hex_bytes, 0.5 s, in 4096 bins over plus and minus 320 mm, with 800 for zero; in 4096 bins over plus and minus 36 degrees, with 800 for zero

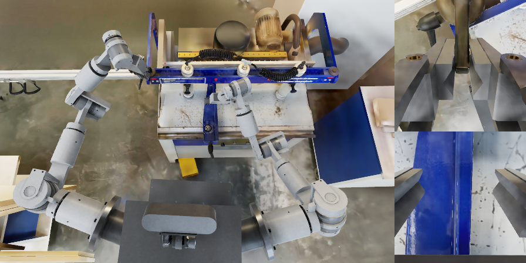R 118 1209 556, -6 95 30, 100 5 4, 59. L -228 975 576, 8 98 19, 92 -1 -38, 11. Camera 1279, 1 95 31, 100 -2 0

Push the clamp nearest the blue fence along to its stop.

7C18937B78AA9BE7B669E81186B80580480C3D1FFF
